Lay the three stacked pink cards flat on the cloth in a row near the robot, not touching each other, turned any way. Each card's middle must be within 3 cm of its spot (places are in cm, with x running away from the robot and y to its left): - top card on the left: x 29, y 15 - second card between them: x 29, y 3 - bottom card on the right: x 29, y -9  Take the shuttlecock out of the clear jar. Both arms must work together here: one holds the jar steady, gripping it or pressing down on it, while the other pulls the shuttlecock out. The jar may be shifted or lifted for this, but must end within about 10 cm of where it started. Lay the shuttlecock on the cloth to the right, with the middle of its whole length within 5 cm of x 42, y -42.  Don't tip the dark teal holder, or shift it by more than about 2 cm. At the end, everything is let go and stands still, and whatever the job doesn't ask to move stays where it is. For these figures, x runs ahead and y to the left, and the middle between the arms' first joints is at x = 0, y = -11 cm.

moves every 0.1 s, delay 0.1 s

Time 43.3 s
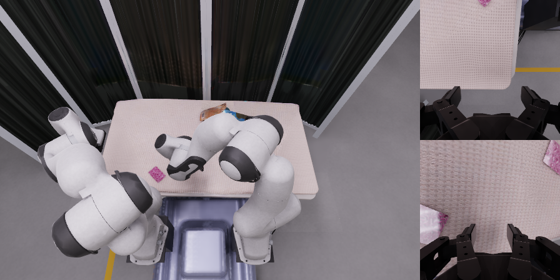C560 R486787369542591500591458500044e531644327 L373747367500600499501499400085e441638280

R497501499
R498501500
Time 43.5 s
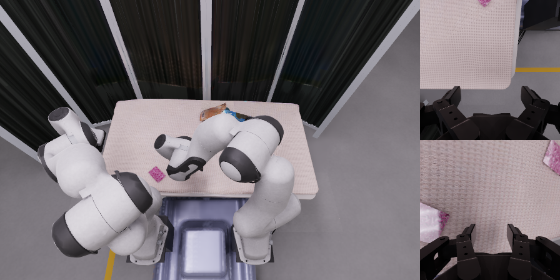C560 R485787369542591500591458500044e531644326 L373747367500600499501499400085e441638280

hold
hold
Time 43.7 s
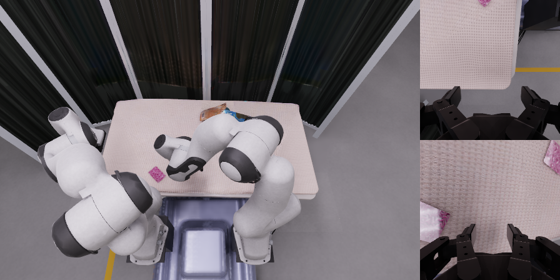C560 R485787369542591500591458500044e530644326 L373747367500600499501499400085e441638280

hold
hold
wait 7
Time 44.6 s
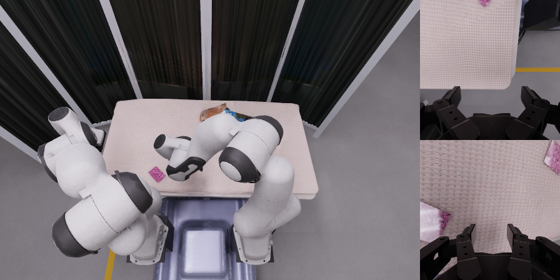C560 R485787369542591500591458500044e530644327 L373747367500600499501499400085e441638280

hold
hold
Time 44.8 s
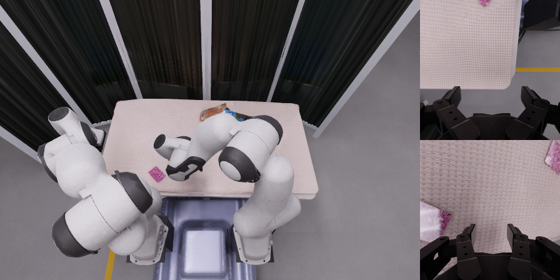C560 R485787369542591500591458500044e530644327 L373747367500600499501499400085e441638280

hold
hold
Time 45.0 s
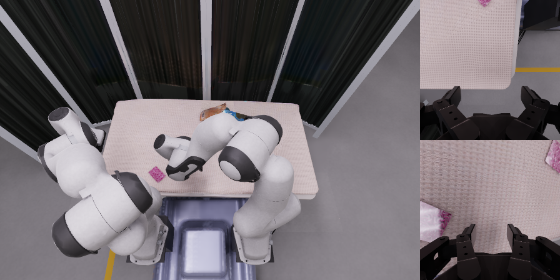C560 R485787369542591500591458500044e530644327 L373747367500600499501499400085e441638280

R508500504
R515501508
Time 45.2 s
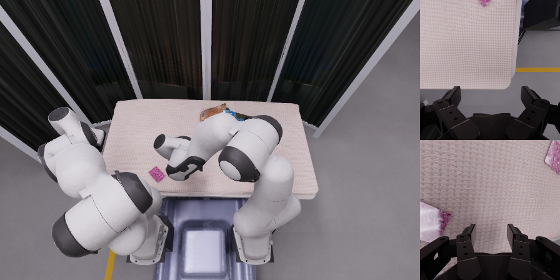C560 R485787369543590499590457500044e530644327 L373747367500600499501499400085e441638280

R535503520
R554504529
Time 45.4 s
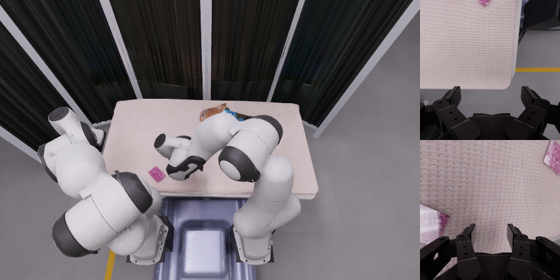C560 R487787370543590499590457499044e531644328 L373747367500600499501499400085e441638280

R572506539
R581506544502497502500
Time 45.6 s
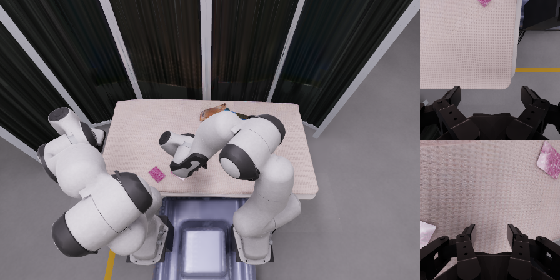C560 R496789375544590497590455498044e533644329 L373747367500600499501499400085e441638280

R584505545502497502500
R583503543502496503500
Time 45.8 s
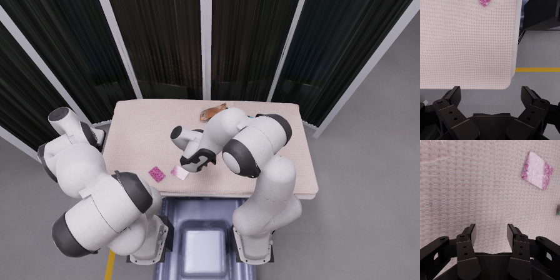C560 R509790383545589497589455498044e537644330 L373747367500600499501499400085e441638280

R580502542502496503500
R578502541502496503500
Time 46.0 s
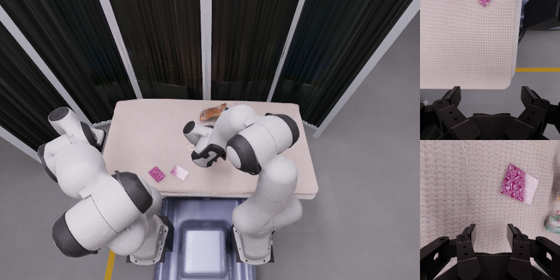C560 R522791390544589497589455498044e540644332 L373747367500600499501499400085e441638280

R568504535502496503500
R558506530502496503500
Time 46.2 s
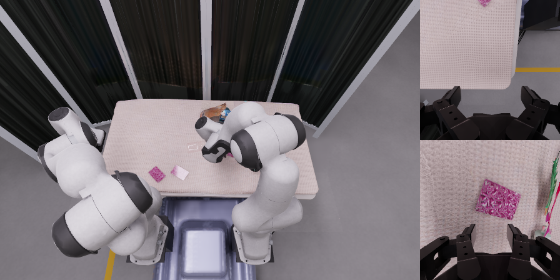C560 R535791396544590497590456497044e544644333 L373747367500600499501499400085e441638280

R537519519502496502500
R520531511501496502500
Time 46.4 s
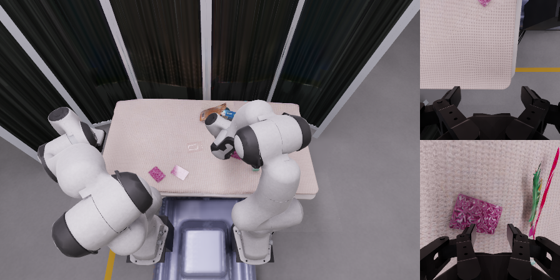C560 R544792400544590498590456497044e546644334 L373747367500600499501499400085e441638280

R504535505501496502500
R497534503501497503500
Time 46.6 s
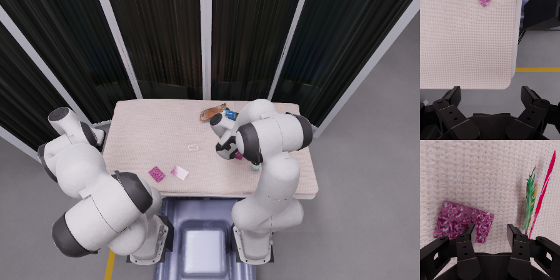C560 R546796400545590498590455499044e547646337 L373747367500600499501499400085e441638280

R490523499502498503500
R486514495502499503500
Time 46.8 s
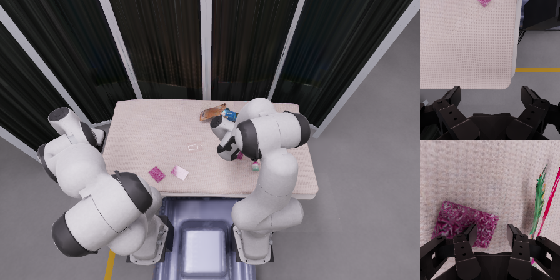C560 R546799400544590498590456500044e547647340 L373747367500600499501499400085e441638280

R474509482502499502500
R463505472502499502500
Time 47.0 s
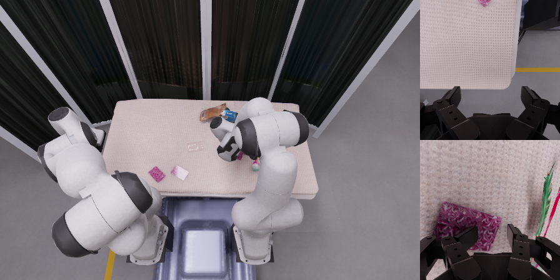C560 R545801400544590498590456500044e546648341 L373747367500600499501499400085e441638280

R452504460502499502500
R447503451
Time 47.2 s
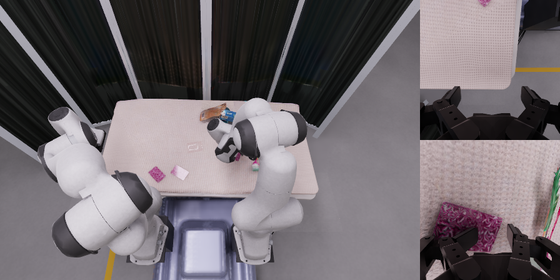C560 R538802396544590499590456501044e544648341 L373747367500600499501499400085e441638280

R447501446
R449499445
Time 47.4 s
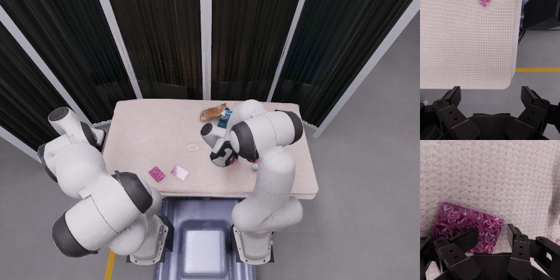C560 R529803390543590499590457501044e541648340 L373747367500600499501499400085e441638280

R452497446
R453497448
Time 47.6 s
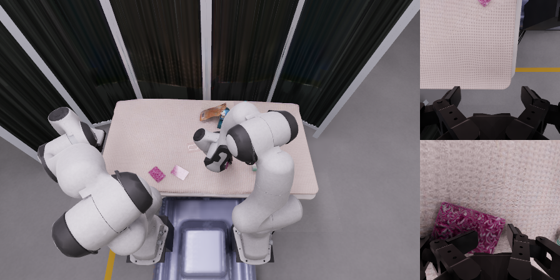C560 R521803383542591499591458501044e538648338 L373747367500600499501499400085e441638280

R450498453
R447499460
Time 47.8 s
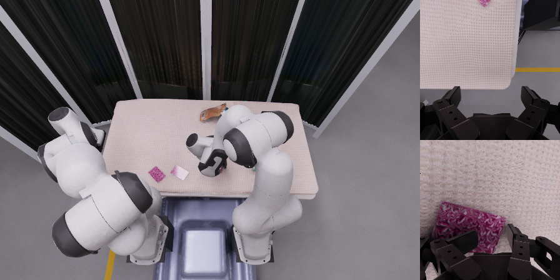C560 R513803376542591499591458501044e535647336 L373747367500600499501499400085e441638280

R450499471
R452499481
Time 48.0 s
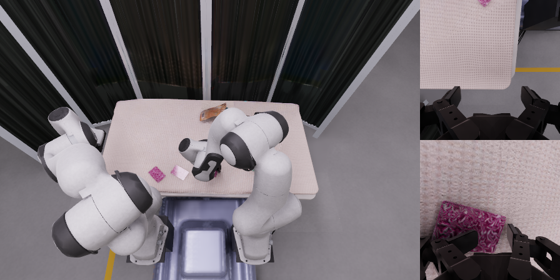C560 R505803371543590500590457501044e532647335 L373747367500600499501499400085e441638280

R463500491
R472502495
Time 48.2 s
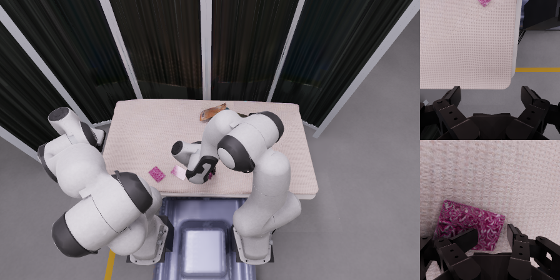C560 R498801369543590501590457501044e530648335 L373747367500600499501499400085e441638280

R484503497
R492504497
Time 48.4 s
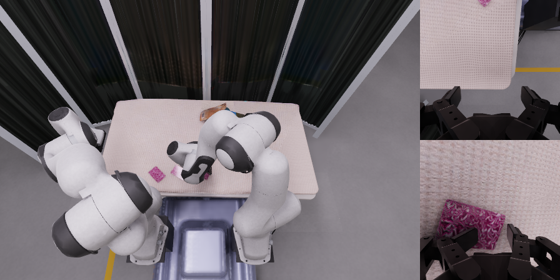C560 R495801370543590500590457501044e529648335 L373747367500600499501499400085e441638280

R496494497501503502505
R497484496501505503505
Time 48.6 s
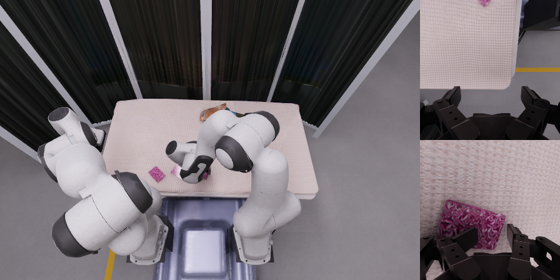C560 R495801370543590500590457501046e529648335 L373747367500600499501499400085e441638280

R502461498503510507514
R508440502505513511511
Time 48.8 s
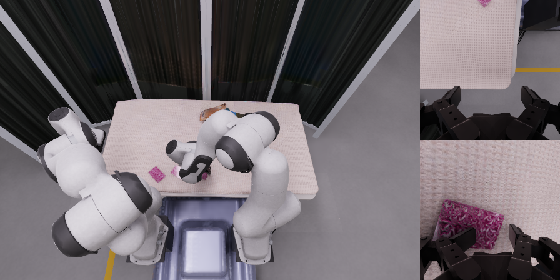C560 R494800369541591497591459496052e530647333 L373747367500600499501499400085e441638280

R533429511507515513520
R556425519509516515513
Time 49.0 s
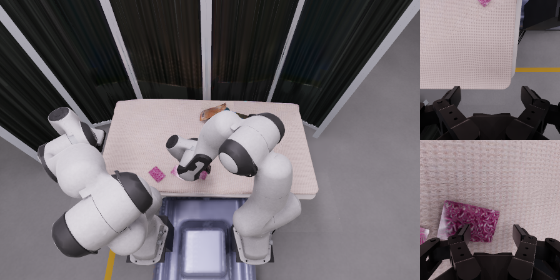C560 R495788371533594494593466485065e536641323 L373747367500600499501499400085e441638280

R569432520510515514521
R572441519511514514512
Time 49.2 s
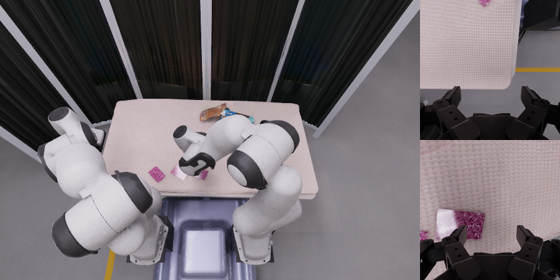C560 R502781374528596493593471477072e540638314 L373747367500600499501499400085e441638280

R557457512510510511512
R541470506509506508506
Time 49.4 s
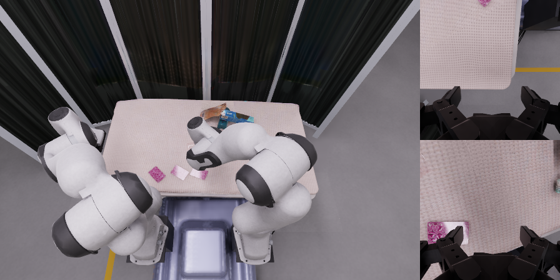C560 R513772378521598495592478468083e545636301 L373747367500600499501499400085e441638280

R524484500507502505500
R512493498505500503500
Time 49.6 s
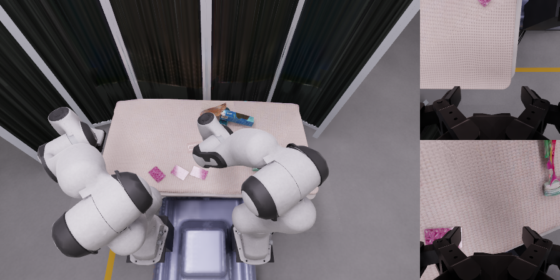C560 R516769378520598497592480466085e547635297 L373747367500600499501499400085e441638280

R507499497504499503500
R505501498503499502500
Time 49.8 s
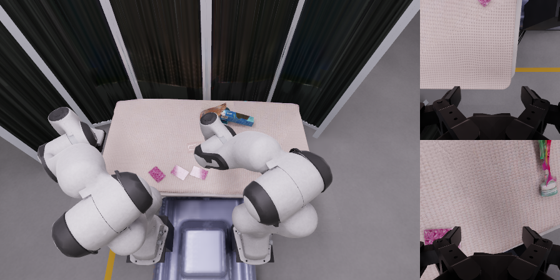C560 R516768378519598497592481465085e547635295 L373747367500600499501499400085e441638280

R505501499503499502500
R504500500503499502500
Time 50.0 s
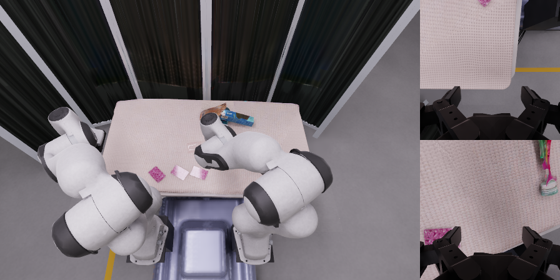C560 R516769378519598498592481465085e547635294 L373747367500600499501499400085e441638280

R505499500503499502500
R504499500
